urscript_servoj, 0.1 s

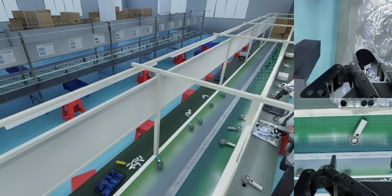R joints -4 -62 -7 -161 -2 125 -8, 345 -273 393, 45 1 -89, 2 100 2, 88. L joints -39 -2 -19 -168 1 165 25, 184 -55 47, 3 2 -100, 100 9 3, 29. Camera 415 2119 1449, 54 -68 -49, -78 -62 0
servoj([-0.0768, -1.0863, -0.1158, -2.8043, -0.0373, 2.1902, -0.1346]) # right
rq_move(0) # right
servoj([-0.6770, -0.0427, -0.3267, -2.9340, 0.0245, 2.8881, 0.4306]) # left
rq_move(171) # left

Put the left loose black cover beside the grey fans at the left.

servoj([-0.6554, -0.1418, -0.2508, -2.9161, -0.0793, 2.7180, 0.5076]) # left
rq_move(200) # left
